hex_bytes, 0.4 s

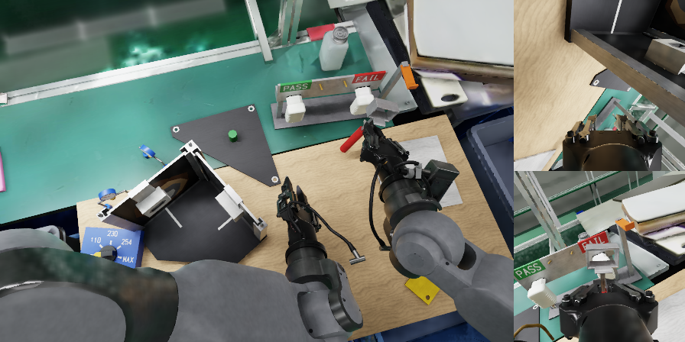R 232 639 298, -8 47 88, 95 29 -7, 8. L 73 671 173, -4 57 82, -67 -62 40, 36. Camera 768, 0 96 29, 100 0 0

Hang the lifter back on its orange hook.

9ADA428418DC9AC4E5FFF7FB8147F87EE7F5807973
